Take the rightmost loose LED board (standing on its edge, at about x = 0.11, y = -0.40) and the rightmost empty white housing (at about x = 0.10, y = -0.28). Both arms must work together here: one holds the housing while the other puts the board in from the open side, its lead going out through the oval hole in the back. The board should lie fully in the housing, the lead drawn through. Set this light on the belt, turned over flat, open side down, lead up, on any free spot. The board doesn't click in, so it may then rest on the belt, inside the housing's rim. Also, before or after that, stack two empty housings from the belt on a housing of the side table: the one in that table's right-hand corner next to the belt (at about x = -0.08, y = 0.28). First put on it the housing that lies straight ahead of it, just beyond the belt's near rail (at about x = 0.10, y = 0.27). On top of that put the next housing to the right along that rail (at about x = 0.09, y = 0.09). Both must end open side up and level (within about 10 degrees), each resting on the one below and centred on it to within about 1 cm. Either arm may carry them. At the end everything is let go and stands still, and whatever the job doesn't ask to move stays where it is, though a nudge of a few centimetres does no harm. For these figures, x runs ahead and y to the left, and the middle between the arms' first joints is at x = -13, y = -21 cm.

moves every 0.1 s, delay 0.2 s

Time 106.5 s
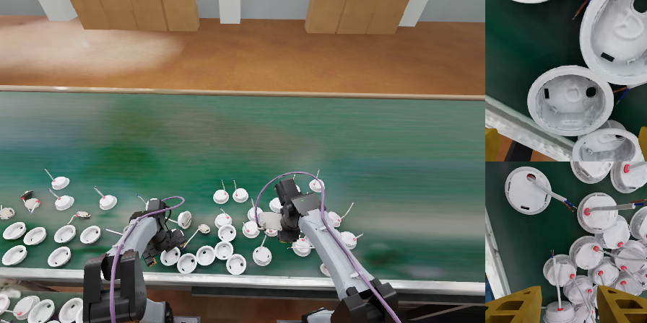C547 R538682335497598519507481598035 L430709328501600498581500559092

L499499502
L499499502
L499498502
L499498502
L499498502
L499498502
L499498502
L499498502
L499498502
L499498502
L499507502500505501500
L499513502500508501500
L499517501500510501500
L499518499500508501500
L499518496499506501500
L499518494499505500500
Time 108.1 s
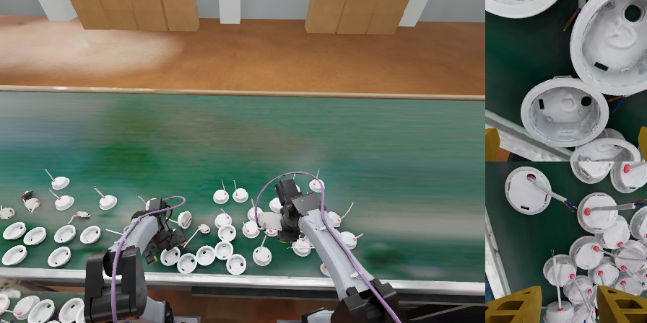C547 R538682335497598519507481598035 L430712331501600500583499555092

L499517494498504500500
L499514494498503500500
L499514494498503500500
L500514493
L500514492
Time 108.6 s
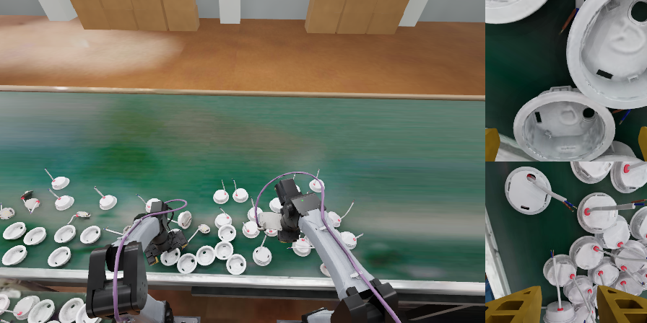C547 R538682335497598519507481598035 L430715331501600500584499554092

L500511492
L500509492
L500507492
L500507491
L500507491498502500500
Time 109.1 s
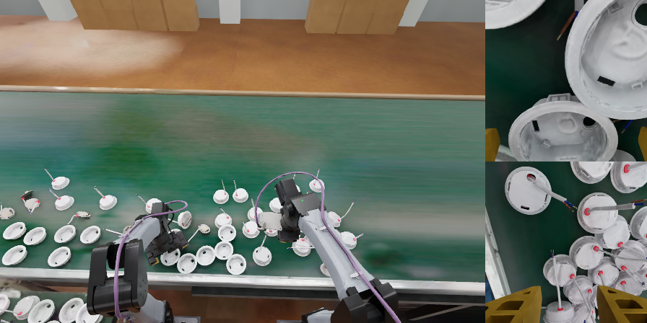C547 R538682335497598519507481598035 L430717331501600500585499553092

L500507491498502500500
L500507490498502500500
L500507491498502500500
L500506491498502500500
L500506491498502500500
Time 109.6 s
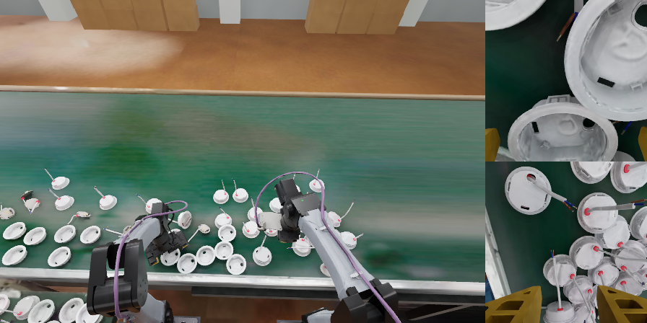C547 R538682335497598519507481598035 L430717331501600500585499553092

L500506491498502500500
L500506491498502500500
L500506491498502500500
L500506491497502500500
L500504493
L499502496
L499502496
L499502496
